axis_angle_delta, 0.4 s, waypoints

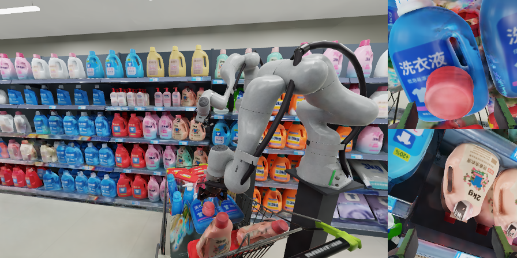R 360 -417 1196, -26 -82 -51, 93 -7 -37, 86. L 496 147 844, 3 -16 -99, -98 20 -6, 88. Camera 734 706 1394, -24 -94 -23, -97 25 0

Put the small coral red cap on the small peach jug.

right position: 0.0 0.0 0.0; rotation: 0.50 -0.25 0.83 0.2; gripper: 8.7
left position: 0.9 -0.5 -2.0; rotation: 0.50 -0.56 -0.66 0.8; gripper: 8.7
